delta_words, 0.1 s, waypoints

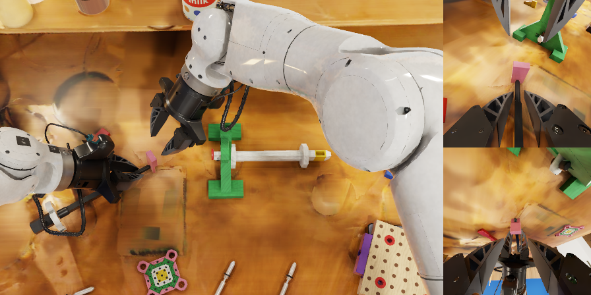R -118 685 329, -50 81 -31, 49 -3 -87, 45. L -175 763 292, 59 77 25, 56 -16 -81, 29. Camera 784, 0 91 42, 100 0 0

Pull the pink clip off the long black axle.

R near 1 tipaway 0 open 1 L left 1 up 1 away 1 tipaway 0 close 29
